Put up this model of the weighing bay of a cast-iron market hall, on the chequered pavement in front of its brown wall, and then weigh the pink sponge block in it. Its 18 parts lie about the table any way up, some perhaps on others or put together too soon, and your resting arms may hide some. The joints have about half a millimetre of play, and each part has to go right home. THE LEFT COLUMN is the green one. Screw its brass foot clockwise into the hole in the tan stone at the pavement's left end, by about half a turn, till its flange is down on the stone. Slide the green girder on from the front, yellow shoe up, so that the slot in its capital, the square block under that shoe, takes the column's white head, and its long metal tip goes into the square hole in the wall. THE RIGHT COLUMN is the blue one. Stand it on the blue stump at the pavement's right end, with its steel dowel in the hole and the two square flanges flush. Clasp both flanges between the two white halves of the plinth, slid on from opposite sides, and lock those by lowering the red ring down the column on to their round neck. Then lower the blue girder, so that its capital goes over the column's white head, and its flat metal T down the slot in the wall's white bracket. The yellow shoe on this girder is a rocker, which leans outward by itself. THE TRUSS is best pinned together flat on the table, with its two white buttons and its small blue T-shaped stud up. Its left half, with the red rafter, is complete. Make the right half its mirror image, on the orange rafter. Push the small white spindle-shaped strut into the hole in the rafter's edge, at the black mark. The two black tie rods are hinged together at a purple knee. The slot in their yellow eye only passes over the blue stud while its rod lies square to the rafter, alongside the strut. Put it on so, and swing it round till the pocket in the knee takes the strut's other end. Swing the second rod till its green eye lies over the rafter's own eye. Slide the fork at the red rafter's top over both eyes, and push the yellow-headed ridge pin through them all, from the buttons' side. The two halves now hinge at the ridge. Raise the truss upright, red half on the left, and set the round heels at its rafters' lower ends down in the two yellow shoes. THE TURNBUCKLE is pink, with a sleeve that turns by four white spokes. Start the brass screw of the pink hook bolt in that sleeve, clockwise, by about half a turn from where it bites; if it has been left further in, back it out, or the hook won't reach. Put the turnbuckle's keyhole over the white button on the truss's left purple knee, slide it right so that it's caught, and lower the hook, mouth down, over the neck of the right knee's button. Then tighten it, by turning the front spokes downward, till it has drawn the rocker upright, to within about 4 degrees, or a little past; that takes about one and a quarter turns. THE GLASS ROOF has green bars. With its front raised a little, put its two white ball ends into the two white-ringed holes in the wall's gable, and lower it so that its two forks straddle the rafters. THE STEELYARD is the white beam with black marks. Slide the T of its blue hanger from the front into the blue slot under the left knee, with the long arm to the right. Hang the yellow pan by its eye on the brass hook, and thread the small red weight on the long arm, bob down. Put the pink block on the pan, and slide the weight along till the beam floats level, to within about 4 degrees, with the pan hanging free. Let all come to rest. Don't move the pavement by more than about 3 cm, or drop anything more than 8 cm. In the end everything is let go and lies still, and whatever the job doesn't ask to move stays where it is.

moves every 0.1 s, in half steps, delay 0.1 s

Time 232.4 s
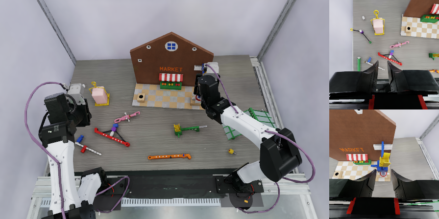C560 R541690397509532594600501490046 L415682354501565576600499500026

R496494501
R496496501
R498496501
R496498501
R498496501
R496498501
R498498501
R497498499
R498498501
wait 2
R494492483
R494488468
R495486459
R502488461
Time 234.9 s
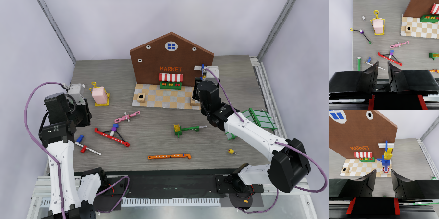C560 R538684388505529596600503494046 L415682354501565576600499500026

R515512487495506497500
R513512487497506497500
R513510489497506497500
R513510489497506497500
R513510489497506499500
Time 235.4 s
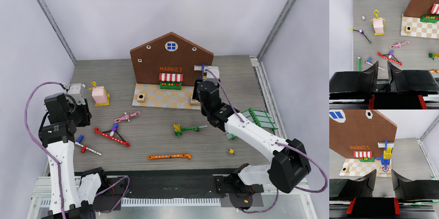C560 R538685388506530595600503493046 L415682354501565576600499500026

R513510489497506499500
R513510489497504499500
R511508490
R511506490
R511504490
R512504492
R512504492
R512504492
R510504491
R510504491
R510504491
R512504492
R512504492
R510504493
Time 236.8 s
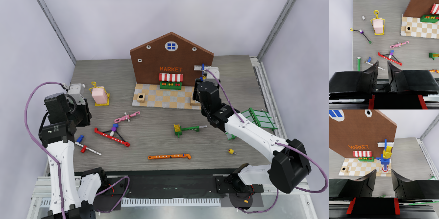C560 R539685387506530595600503493046 L415682354501565576600499500026

R510506493
R510508493
R510506493
R510506493
R508504493
R508504493
R509506495 L478518490485494507508
R508506493 L458536480473488513508
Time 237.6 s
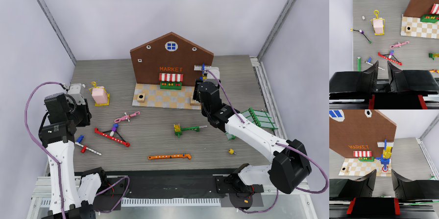C560 R539685387506530595600503493046 L415682354501565576600499500027

R508506493 L438552472462482519506
R508506493 L427558463455480523500
R509506495 L424556459453482524500
R509506495 L423554456451484524500
R509504495 L424548453451486524500
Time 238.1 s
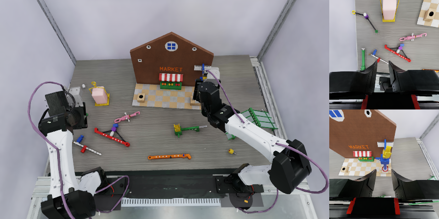C560 R539685387506530595600503493046 L405693350488580558599508509033

R508504493 L424546453449488523500
R508504493 L423548451448492521500
R509506495 L423546451447492519500
R507506496 L423544449447496517500
R507506496 L425544451444496516500
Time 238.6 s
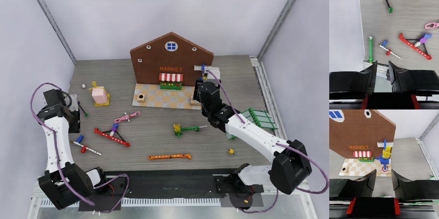C560 R539685387506529595600503493046 L392704344477592531597521512033

R507506496 L425542451444500514500
R507506496 L427542450443500512500
R507506496 L427542450444502510500
R507506496 L432538452448502508500
R507506496 L448524462458504507500
